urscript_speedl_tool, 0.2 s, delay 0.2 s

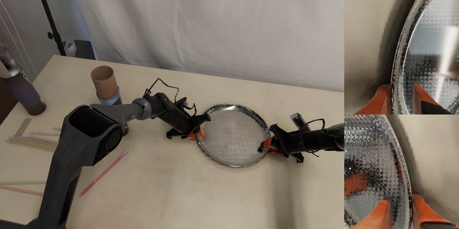R 318 706 391, -58 76 28, 67 65 -35, 20. L 93 707 438, 62 78 3, 78 -62 5, 19. Camera 725, 0 80 60, 100 0 0

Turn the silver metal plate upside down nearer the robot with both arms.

speedl(in_tool([0.000, 0.000, -0.025, 0.03, 0.00, 0.01]), a=5) # right
rq_move(204) # right
speedl(in_tool([-0.001, -0.010, -0.026, 0.00, 0.00, 0.00]), a=5) # left
rq_move(204) # left
